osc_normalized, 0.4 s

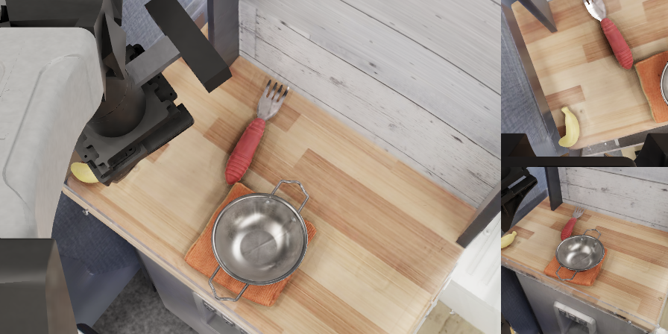R 215 178 86, 21 0 -98, -30 -95 -6, 40. Camera 68 -111 763, 31 23 -92, 60 -80 0

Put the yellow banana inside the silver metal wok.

[-0.022, 0.066, -0.008, 0.064, 0.015, -0.024, -0.07]
